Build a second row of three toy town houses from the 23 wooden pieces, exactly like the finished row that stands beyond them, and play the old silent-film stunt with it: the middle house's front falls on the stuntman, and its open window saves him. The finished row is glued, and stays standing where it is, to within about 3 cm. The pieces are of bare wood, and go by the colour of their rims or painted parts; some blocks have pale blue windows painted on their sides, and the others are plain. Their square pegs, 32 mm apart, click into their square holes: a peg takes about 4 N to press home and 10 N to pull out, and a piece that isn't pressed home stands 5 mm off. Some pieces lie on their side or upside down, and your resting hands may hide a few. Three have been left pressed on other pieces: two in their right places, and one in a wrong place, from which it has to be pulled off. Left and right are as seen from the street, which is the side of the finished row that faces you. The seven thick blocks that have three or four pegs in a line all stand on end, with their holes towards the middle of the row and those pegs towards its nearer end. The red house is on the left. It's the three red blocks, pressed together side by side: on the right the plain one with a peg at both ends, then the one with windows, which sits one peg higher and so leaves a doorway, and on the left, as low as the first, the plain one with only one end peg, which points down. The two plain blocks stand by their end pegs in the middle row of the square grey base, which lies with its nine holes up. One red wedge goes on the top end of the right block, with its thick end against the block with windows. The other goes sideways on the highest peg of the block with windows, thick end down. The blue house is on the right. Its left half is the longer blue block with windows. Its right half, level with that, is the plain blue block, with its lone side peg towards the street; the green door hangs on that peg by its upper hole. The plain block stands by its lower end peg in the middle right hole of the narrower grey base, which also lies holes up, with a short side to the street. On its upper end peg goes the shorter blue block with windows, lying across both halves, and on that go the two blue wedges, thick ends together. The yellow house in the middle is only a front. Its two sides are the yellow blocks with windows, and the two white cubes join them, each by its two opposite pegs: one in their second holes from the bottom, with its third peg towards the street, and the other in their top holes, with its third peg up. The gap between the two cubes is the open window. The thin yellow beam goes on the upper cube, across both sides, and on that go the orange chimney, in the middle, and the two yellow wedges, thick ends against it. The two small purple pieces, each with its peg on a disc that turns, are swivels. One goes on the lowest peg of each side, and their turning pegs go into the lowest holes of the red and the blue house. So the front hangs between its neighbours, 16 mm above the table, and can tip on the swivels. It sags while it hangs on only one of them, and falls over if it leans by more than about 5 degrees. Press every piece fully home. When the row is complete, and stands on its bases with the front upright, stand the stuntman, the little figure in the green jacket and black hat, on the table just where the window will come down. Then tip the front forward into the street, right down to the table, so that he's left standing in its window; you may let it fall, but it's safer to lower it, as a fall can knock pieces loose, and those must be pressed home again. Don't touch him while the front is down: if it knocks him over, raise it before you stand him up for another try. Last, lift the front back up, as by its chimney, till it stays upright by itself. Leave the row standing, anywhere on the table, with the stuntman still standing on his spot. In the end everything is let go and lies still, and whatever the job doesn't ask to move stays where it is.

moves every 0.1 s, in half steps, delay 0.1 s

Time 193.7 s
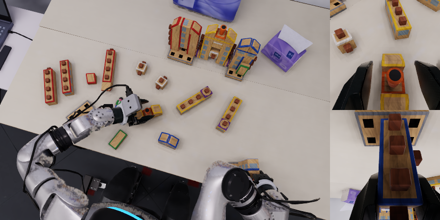C573 R560692261499586552400500499031e526629254 L486698312581550532537500407049e414661268

R499508494
R499508494
R499508494
R499508494
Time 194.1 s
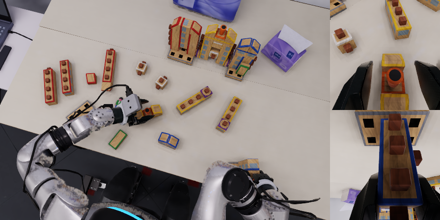C573 R560693261499586552400500499031e526629254 L486698312581550532537500407049e414661268

R497506495
hold
R499496503
R499496503
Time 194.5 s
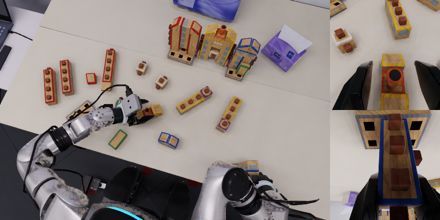C573 R560694260499586550400499500031e527630254 L486698312581550532537500407049e414661268

R501496502
R501498502
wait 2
R499504498
R496510495
R495514494499500503490
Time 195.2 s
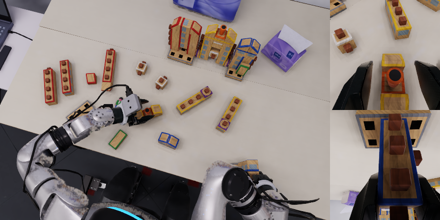C573 R559694261499586551400499499031e527630254 L486698312581550532537500407049e414661268

R495516494
R494520492
R493520490
R500500500500500500490
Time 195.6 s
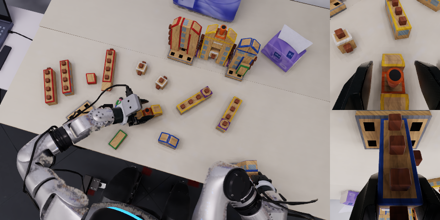C573 R559694261499586552400499498031e527630254 L486698312581550532537500407049e414661268

hold
hold
hold
hold
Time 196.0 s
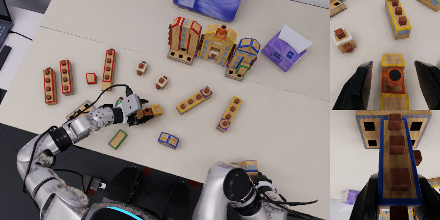C573 R559694261499586552400499499031e527630254 L486698312581550532537500407049e414661268

hold
R498510496
R495516494496502502490
R495516494
R493518490501502506490
R492522484507504510490
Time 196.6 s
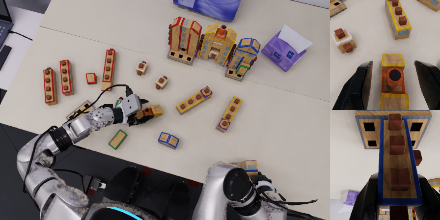C573 R559695260499586552400500498031e527631254 L486698312581550532537500407049e414661268

R489514487507502501490
R487516491505502491490
R487516495492504488490
R488518499483504493490
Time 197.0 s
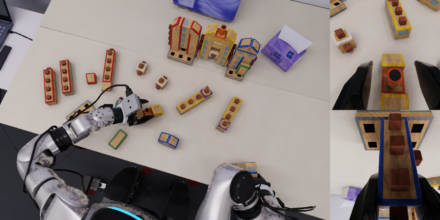C573 R559695260501583556400503498031e529631254 L486698312581550532537500407049e414661268

R492520497478504504490
R499520494478506513490
R503520492484504521490
R503520488490502525490e518516496
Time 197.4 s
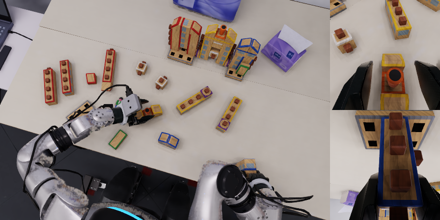C573 R559695261502587549400503499031e525631255 L486698312581550532537500407049e414661268

R499518485502502521490e531518491
R497516481510502515490
R491516482511504504490
R486516485508504494490
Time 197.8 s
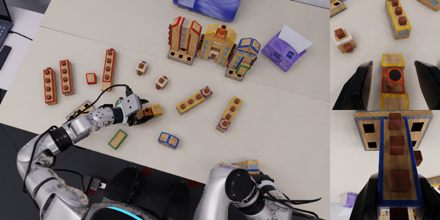C573 R560695261494585552400494498031e528632254 L486698312581550532537500407049e414661268

R487516491498504492490
R489514496489502496490
R497508499490504498490
R502502499497504499490
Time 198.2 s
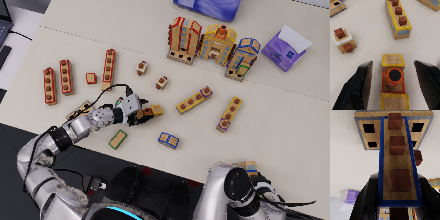C573 R559695260499585553400500498031e528633254 L486698312581550532537500407049e414661268

hold
R501504497
R499504498
R499504498
R499504498
R499504498
R499504498
R499504498
R499504498498502501519
R499504498498502501519
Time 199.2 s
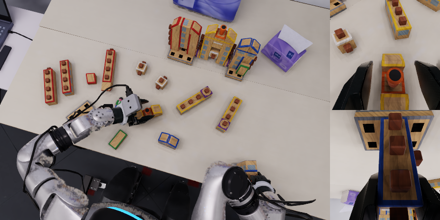C573 R559695261500585552400500499032e527633255 L486698312581550532537500407049e414661268

R499504498498500501515
hold
hold
hold
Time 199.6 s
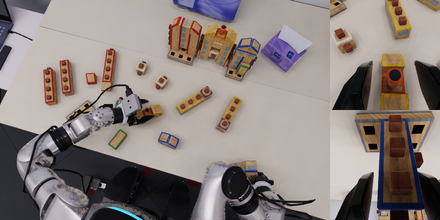C573 R559696260500586552400500500048e527633255 L486698312581550532537500407049e414661268

hold
R499488494
R499476489
R502452481
R503438474
R501456479
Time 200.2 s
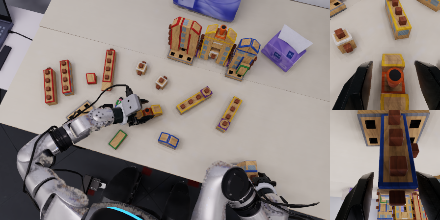C573 R559690259500585553400500499048e527630254 L486698312581550532537500407049e414661268

R500482487e504478494
R500496496e505488496
hold
hold
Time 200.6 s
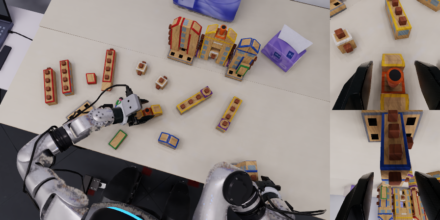C573 R559687257499586552400500499048e527625253 L486698312581550532537500407049e414661268

hold
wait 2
R503492501500496496500 L497482495501494497500
R505482502497492490500 L495466489504490494500
R510476511495484480500 L508442480505482487500
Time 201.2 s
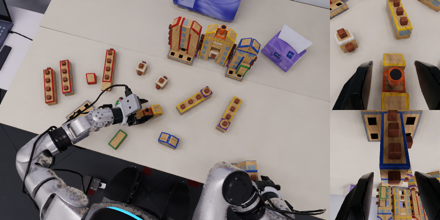C573 R559686257500586552400501498048e526625253 L485697311580549534539501408049e413661268

R513472522494478474500 L522426481507478483500
R518472531493474468500e471490505 L519446484505484487500
R522468536492474466500e471490505 L509474491502494495500
R521468539492472466500 L501496497
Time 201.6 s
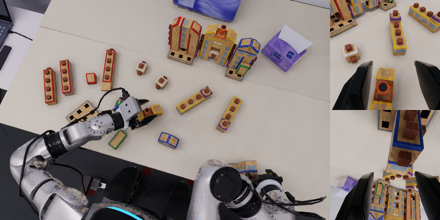C573 R561681261507587549403516485048e521624255 L488687309579542544548501413049e411660266

R524470540491472464500
R527466542493472463500
R528466544491470464500
R530466543491472464500
